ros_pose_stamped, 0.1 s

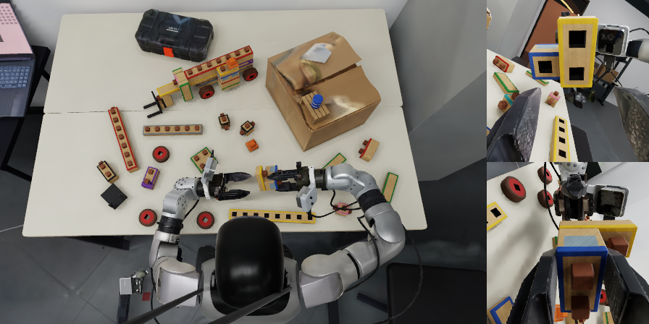R 250 -70 165, 1 97 -26, 51 22 83, 31. L 250 0 146, -1 -97 25, -86 14 49, 57. Camera 14 3 1034, 32 0 -95, -2 -100 -1
right_pose: {position: {x: 0.2500, y: -0.0697, z: 0.1649}, orientation: {x: -0.212, y: -0.765, z: -0.588, w: 0.156}}
right_gripper: {position: 0.0312}
left_pose: {position: {x: 0.2503, y: -0.0003, z: 0.1459}, orientation: {x: 0.528, y: -0.308, z: 0.391, w: 0.688}}
left_gripper: {position: 0.0567}

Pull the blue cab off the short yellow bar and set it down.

right_pose: {position: {x: 0.2502, y: -0.0699, z: 0.1648}, orientation: {x: -0.213, y: -0.765, z: -0.588, w: 0.155}}
right_gripper: {position: 0.0000}
left_pose: {position: {x: 0.2503, y: -0.0063, z: 0.1474}, orientation: {x: 0.527, y: -0.309, z: 0.392, w: 0.688}}
left_gripper: {position: 0.0559}
